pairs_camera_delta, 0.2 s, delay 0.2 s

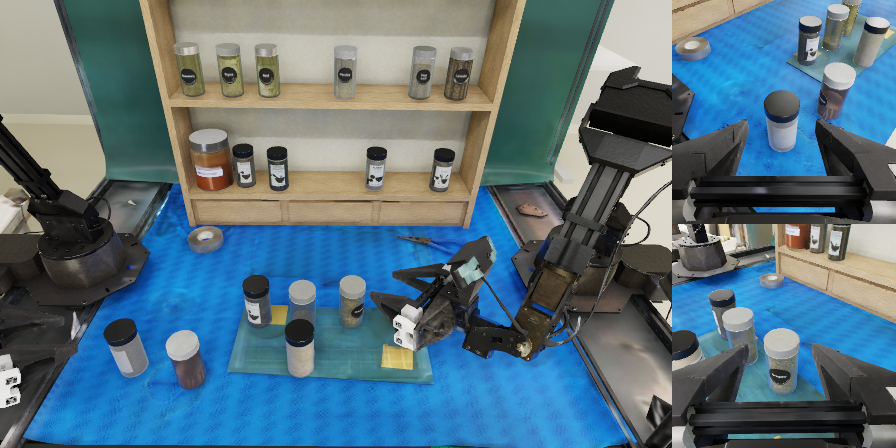R 80 95 667, -76 -28 59, 65 -45 62, 53. L -369 150 582, 69 -8 72, 67 45 -59, 53. Camera 603, 2 -81 -59

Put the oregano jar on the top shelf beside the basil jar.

R: position x=-24 y=+3 z=+23 rotation rx=+0.1 ry=-0.4 rz=+0.2 grip=+9 | L: position x=+0 y=+0 z=+0 rotation rx=-0.1 ry=+0.0 rz=+0.0 grip=+1
